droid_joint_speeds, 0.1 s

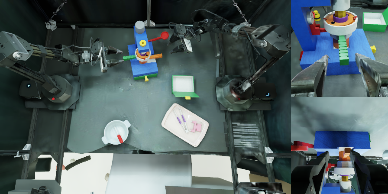R joints -53 6 33 64 48 -109, 224 -117 100, -16 72 -67, -98 -22 0, 39. L joints 41 -6 68 37 -52 -16, 153 138 129, 19 -95 -25, -98 -20 -1, 41. Camera -300 20 983, 27 -1 -96, 1 -100 1

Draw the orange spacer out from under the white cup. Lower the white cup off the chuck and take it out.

[0.09, 0.01, 0.13, 0.46, -0.06, -0.37, 0.38, 0.00, 0.00, 0.00, 0.00, 0.00, 0.00, 0.38]
